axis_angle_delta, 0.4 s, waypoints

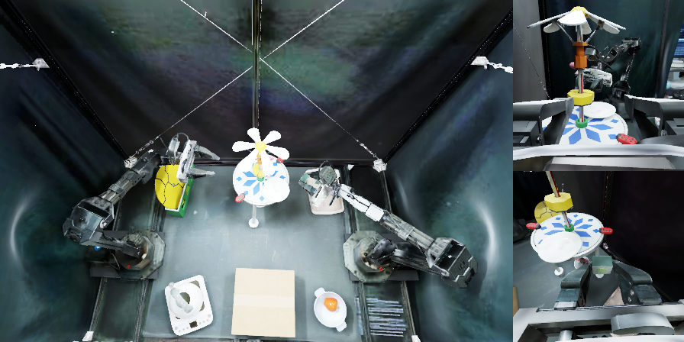R 244 -187 248, 56 72 -41, 80 -60 4, 35. L 244 139 353, -18 -98 8, -98 18 1, 54. Camera -204 -2 1250, 43 0 -90, 1 -100 1

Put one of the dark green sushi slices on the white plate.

right position: -3.5 4.6 3.9; rotation: 0.06 0.01 1.00 18.9; gripper: 0.0
left position: 0.0 0.0 0.0; gripper: 5.5
